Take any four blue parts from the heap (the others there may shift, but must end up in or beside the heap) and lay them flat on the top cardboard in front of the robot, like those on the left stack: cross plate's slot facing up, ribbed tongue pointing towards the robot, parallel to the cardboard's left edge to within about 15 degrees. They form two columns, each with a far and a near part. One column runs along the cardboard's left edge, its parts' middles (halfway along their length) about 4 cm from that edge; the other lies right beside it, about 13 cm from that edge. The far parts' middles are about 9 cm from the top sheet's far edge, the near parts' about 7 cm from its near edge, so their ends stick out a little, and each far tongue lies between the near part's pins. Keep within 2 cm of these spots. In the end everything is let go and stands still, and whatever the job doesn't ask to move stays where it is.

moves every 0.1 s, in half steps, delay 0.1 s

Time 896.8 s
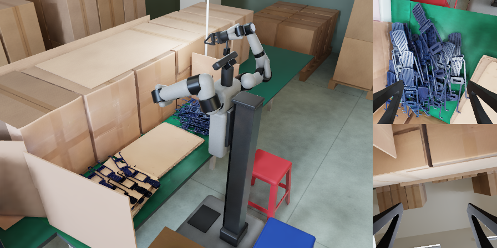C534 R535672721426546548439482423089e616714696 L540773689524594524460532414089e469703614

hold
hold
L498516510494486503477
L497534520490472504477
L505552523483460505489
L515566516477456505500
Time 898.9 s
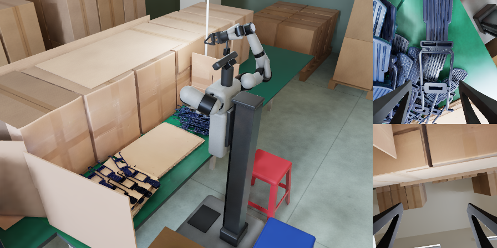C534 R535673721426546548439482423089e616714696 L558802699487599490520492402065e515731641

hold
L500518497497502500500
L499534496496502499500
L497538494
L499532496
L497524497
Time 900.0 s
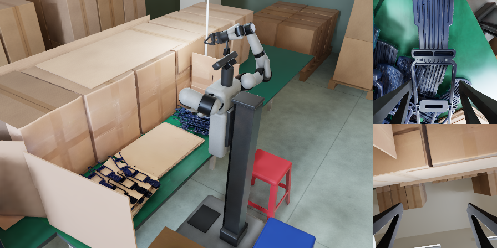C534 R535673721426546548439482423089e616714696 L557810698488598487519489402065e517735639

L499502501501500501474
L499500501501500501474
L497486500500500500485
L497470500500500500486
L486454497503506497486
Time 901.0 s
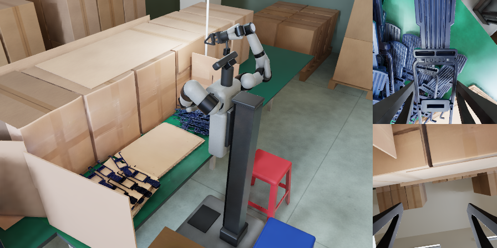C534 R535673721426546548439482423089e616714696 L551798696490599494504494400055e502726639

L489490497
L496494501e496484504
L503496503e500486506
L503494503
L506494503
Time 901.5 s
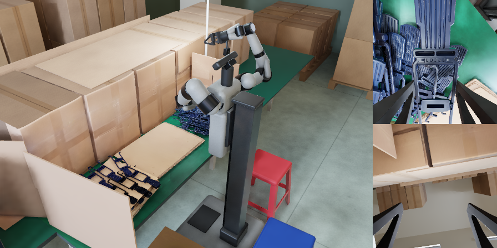C534 R535673721426546548439482423089e616714696 L548797696491599495501495400055e497724638

L504496501
L503496500
L503498500
hold
hold
hold
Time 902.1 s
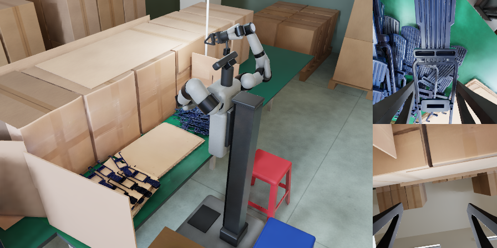C534 R535673721426546548439482423089e616714696 L549796696491599495500495400055e497723637

hold
L487500490500502500490
L475500477499504499490
L446504453499510499490
L425506434499514499490e416472445
L402508414497516497490e401460424
L388506411497518497490
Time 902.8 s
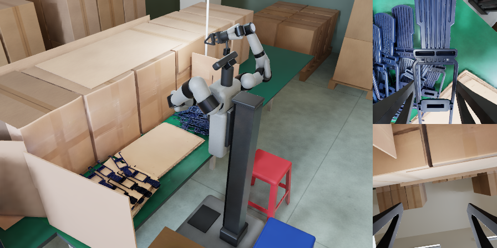C534 R535673721426546548439482423089e616714696 L540796685494600496491495401055e485720629

L383506405497518497490
L384506401497516497490
L387504401497516497490
L388504399497516497490
L390504398497518497490
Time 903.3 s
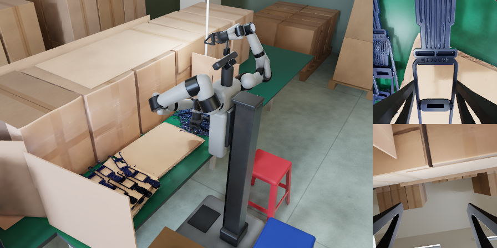C534 R535673721426546548439482423089e616714696 L514796662497600496473496404055e465707601

L391506394497518497490
L391504397497518497490
L393502398499518499490
L388502399499518499490
L387502395496518499490
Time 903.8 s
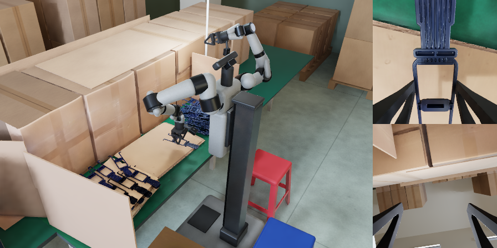C534 R535673721426546548439482423089e616714696 L489797638502600496455497411055e463690575

L390504395496518499490
L395506395497520497490
L398510395497520497490
L400512394497520497490
L417522405496510499490
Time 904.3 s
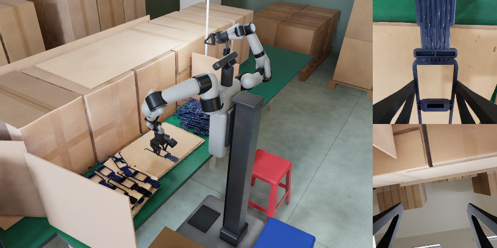C534 R535673721426546548439482423089e616714696 L460799611505600494437499422055e468682563

L432530418
L461540440
L474544453
L485540473
L493534487
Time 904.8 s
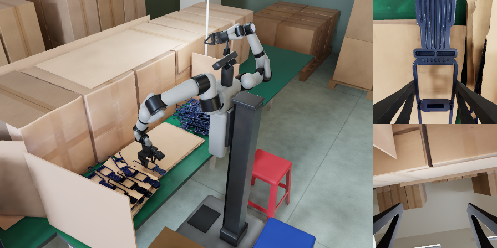C534 R535673721426546548439482423089e616714696 L449806597505600492438497422055e467685562

L497522500
L497516500
L494508500
L496504499
L496502499
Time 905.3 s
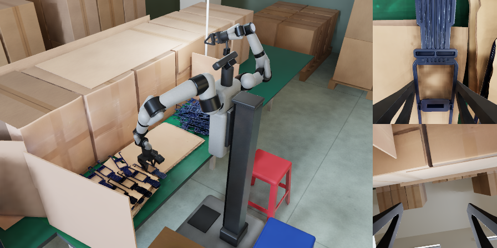C534 R535673721426546548439482423089e616714696 L449811596506600492437497422055e466689563

L496500499
L494500497
L494502497
L496500499
hold
hold
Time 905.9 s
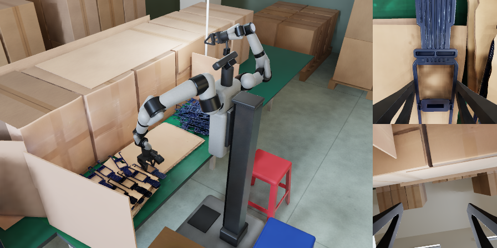C534 R535673721426546548439482423089e616714696 L449811596505600492437497422055e466689563

hold
L500500500500500500520
L500500500500500500520
L500486500500500500515
L500470500
L503456503
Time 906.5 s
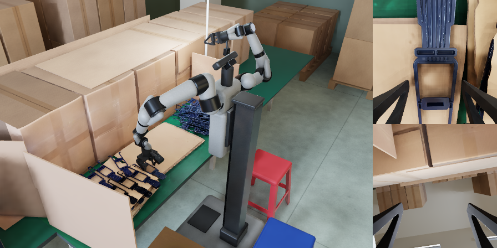C534 R535673721426546548439482423089e616714696 L448809597505600493437497423073e466688562

L508450506
L524452530501498499500
L536458551503496497500
L554464584
L562470607503496497500
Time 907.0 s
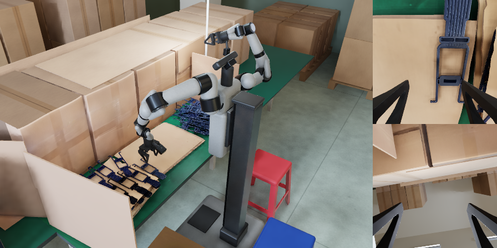C534 R535673721426546548439482423089e616714696 L453798605506600495438499421073e468681562

L569476625509496497500
L566480623509494497500
L569486617506494497500
L572488620506496497500
L576492618506496494500
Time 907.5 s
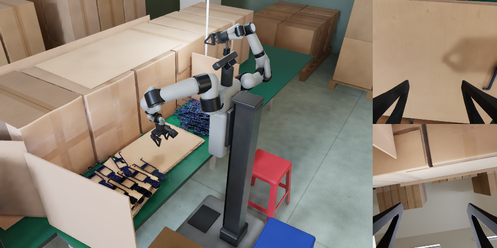C534 R535673721426546548439482423089e616714696 L470792639507600502443506418073e465684574

L578494617506496494500e484544563
L575494617504496496500e488548568
L580496614504496493500
L580496614504496493500
L573496616504496496500
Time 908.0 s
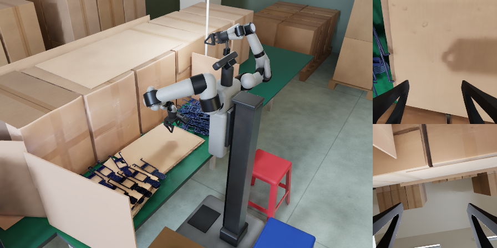C534 R535673721426546548439482423089e616714696 L485790667509599509447512416073e463693590

L575494617504496496500
L578494617504496496500
L579494616504496496500
L580494614504496496500
L579494616504496496500
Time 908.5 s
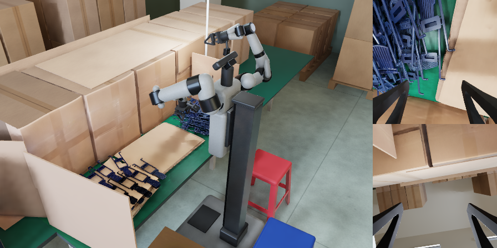C534 R535673721426546548439482423089e616714696 L501788698510598515452518414073e468703612

L578494617504496496500
L573502607504496496500
L572508597504498496500
L557514573
L547514554
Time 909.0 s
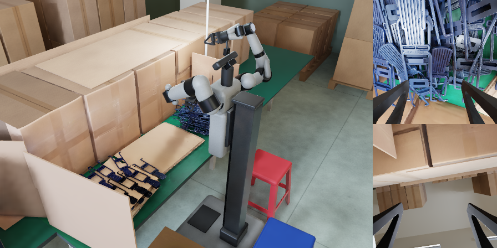C534 R535673721426546548439482423089e616714696 L515789725511597520458523412073e483711632

L533512534
L525508520
L517502509
L508500503
L506500500
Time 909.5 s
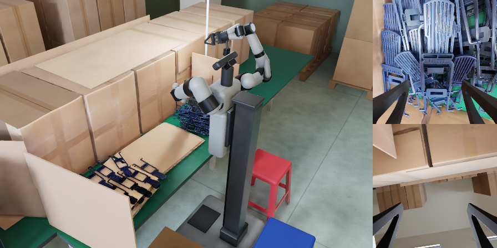C534 R535673721426546548439482423089e616714696 L521791732512597520457523413073e492713640

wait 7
L500520500499500504493
L501538501496500507493
L507540502
L513534502
L511522503
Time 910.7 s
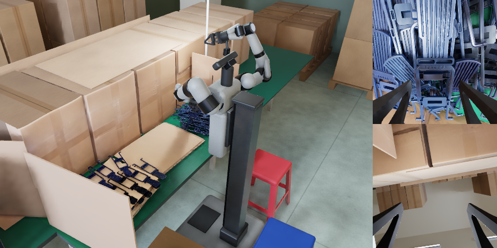C534 R535673721426546548439482423089e616714696 L521797733509598518457520412066e497715642

L507516502
L504506501e501514499
L504502501e496512496
hold
L499502496
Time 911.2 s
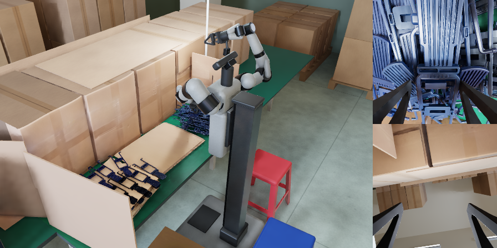C534 R535673721426546548439482423089e616714696 L522800734509598519456521413066e499717643

hold
hold
hold
hold
hold
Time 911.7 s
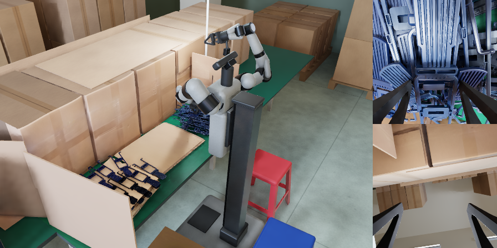C534 R535673721426546548439482423089e616714696 L522800733509598518456520413066e498718642

hold
L500500500500500500474
L500498500500500500474
L499486499500500500485
L499474499500500500485
L492460494501500501485
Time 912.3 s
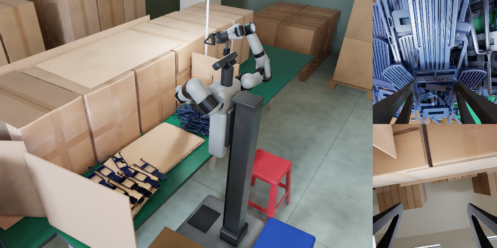C534 R535673721426546548439482423089e616714696 L522799733510598518456521413055e497718641

L486454486e457498475
L479460478e455498471
L476468476
L478478480
L485484487
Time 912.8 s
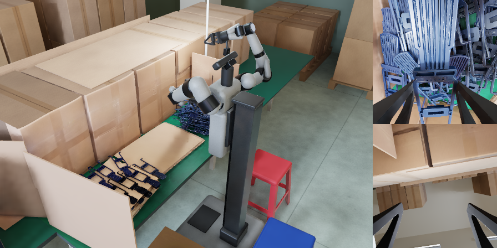C534 R535673721426546548439482423089e616714696 L520788729510598519455521413055e488716636

L494492494
L497498497
hold
hold
hold
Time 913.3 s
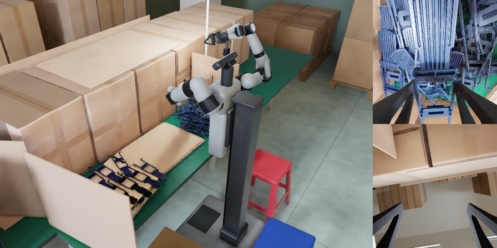C534 R535673721426546548439482423089e616714696 L519787728509598519455521413055e485715634

hold
L490502487
L478504474499500501490
L448510444496502504490
L429516421494504506490
L408522400493506507490
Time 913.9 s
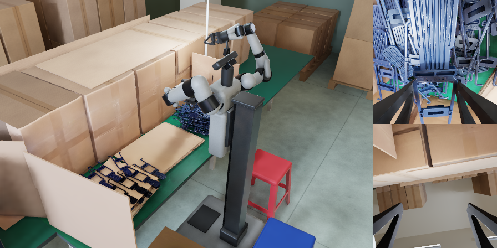C534 R535673721426546548439482423089e616714696 L512787719509598517454519413055e478713626

L400524391493506507490
L401522387494506506490
L403518388494506506490
L403518388494506506490
L404518390496506504490
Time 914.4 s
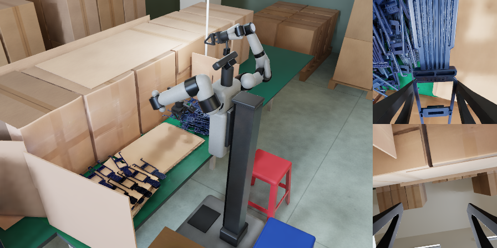C534 R535673721426546548439482423089e616714696 L490791694504599512448512415055e466707607

L403518388496508507490
L403516388496508507490
L405516388494508506490
L404516390496506507490
L404518387496506507490
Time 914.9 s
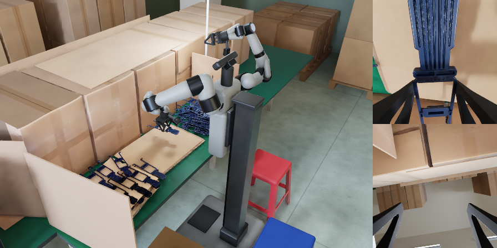C534 R535673721426546548439482423089e616714696 L467794667501600508442507418055e461699588

L403518385494506506490
L403518385493508507490
L404518387493508507490
L404522390493506504490
L401526390494504503490
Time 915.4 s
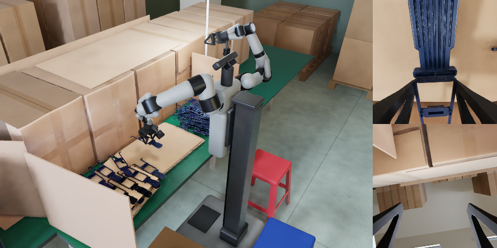C534 R535673721426546548439482423089e616714696 L442798640495600504437500423055e461694576

L408530408
L418532430
L444532457
L468534475
L487530493
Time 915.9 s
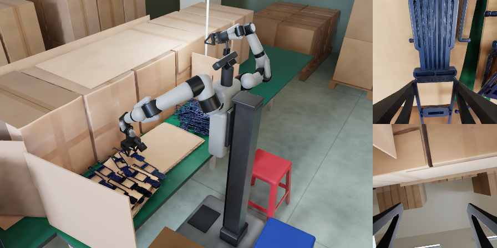C534 R535673721426546548439482423089e616714696 L420805620493600501437497423055e461697574

L492522497
L499512499
L503506500
L503504500
L503504500
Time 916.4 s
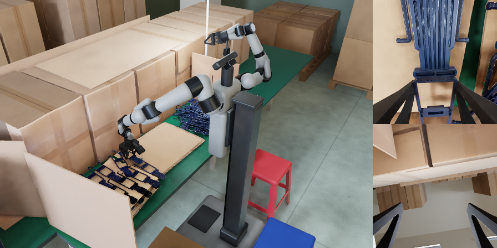C534 R535673721426546548439482423089e616714696 L419808620494600502436497423055e461700576

L503502500
hold
hold
hold
L501506501499500501490
L500508503496500504490
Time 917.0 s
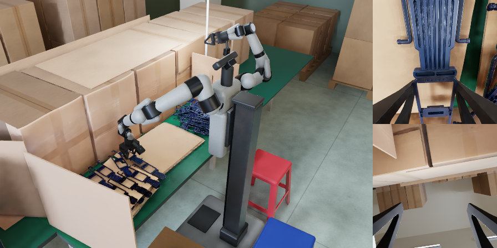C534 R535673721426546548439482423089e616714696 L419808620494600502436498423055e461701576

L499514504
L497518503
L496516501
L496512501
L496504504
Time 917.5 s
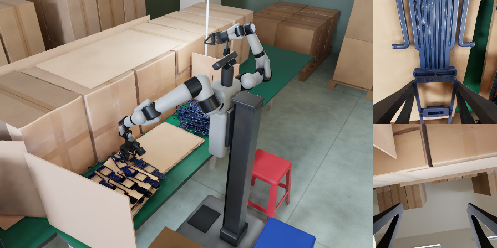C534 R535673721426546548439482423089e616714696 L419811620493600499436495424055e461703578

L497502506
L497502506
L497502506
L497502506
L497502506
L497502506
L497502506
L497502506501500501520
L499502504501500501520
